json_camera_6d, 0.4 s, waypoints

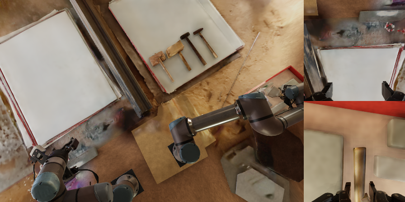R 983 -34 1398, 3 22 97, -76 64 -12, 35. L -407 201 868, -25 -24 94, -86 51 -10, 87. Camera 1408, 0 -18 -98
{"right": {"position": [0.983, -0.034, 1.398], "rotation": [0.647, 0.738, -0.191, -0.762, 0.636, -0.120], "gripper": 0.035}, "left": {"position": [-0.407, 0.201, 0.868], "rotation": [0.450, 0.828, 0.335, -0.857, 0.506, -0.101], "gripper": 0.087}}

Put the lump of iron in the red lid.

{"right": {"position": [0.919, -0.046, 1.305], "rotation": [0.689, 0.697, -0.201, -0.724, 0.677, -0.133], "gripper": 0.054}, "left": {"position": [-0.407, 0.201, 0.868], "rotation": [0.450, 0.828, 0.335, -0.857, 0.506, -0.101], "gripper": 0.087}}
